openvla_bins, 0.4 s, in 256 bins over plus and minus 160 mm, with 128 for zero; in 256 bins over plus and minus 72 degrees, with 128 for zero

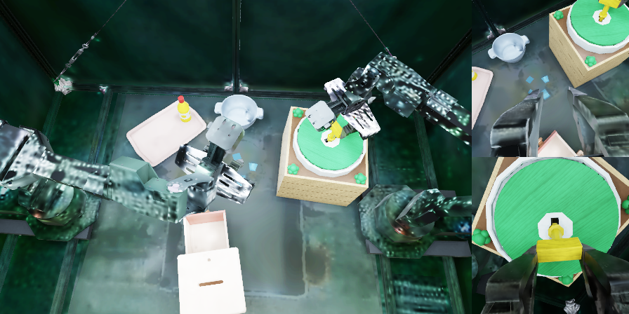R 241 -68 776, -11 47 88, -46 -80 38, 42. L -7 6 659, 41 -31 86, 84 49 -22, 27. Camera 927, 1 -41 -91

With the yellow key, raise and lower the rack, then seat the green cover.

128 127 124 128 128 128 0 128 128 128 128 128 128 111
